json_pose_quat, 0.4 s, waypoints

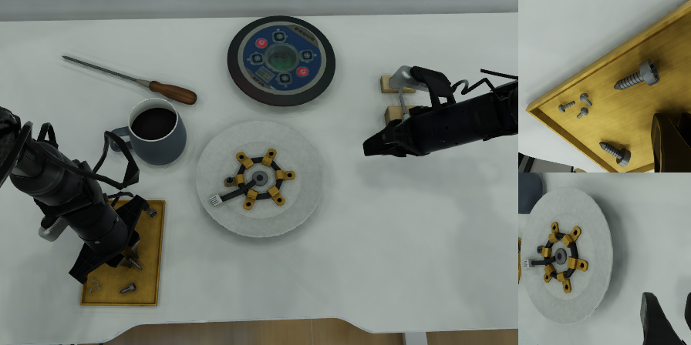R 389 -184 88, 16 64 -76, 27 -76 -59, 26. L 252 211 17, -12 -14 -98, 78 -62 0, 12. Camera 8 34 863, 41 -4 -91, -5 -100 2
{"right": {"position": [0.389, -0.184, 0.088], "rotation": [0.328, -0.931, -0.104, -0.120], "gripper": 0.026}, "left": {"position": [0.252, 0.211, 0.017], "rotation": [0.040, 0.896, 0.434, -0.084], "gripper": 0.012}}

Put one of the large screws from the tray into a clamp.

{"left": {"position": [0.254, 0.207, 0.075], "rotation": [0.050, 0.901, 0.426, -0.068], "gripper": 0.000}}
